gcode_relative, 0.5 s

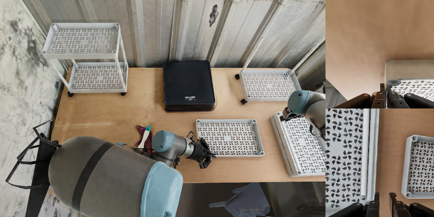R 461 -509 116, 4 20 -98, -6 98 19, 20. L 330 -189 26, -2 -74 -67, 100 -3 0, 4. Camera 117 55 891, 47 -4 -88, -4 -100 2

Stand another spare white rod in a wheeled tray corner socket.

T1 G91 G1 X-53.7 Y-21.0 Z-18.8 A2.8 B15.9 C3.2 S19.6
T2 G91 G1 X0.0 Y0.0 Z0.0 A0.0 B0.0 C0.0 S0.0
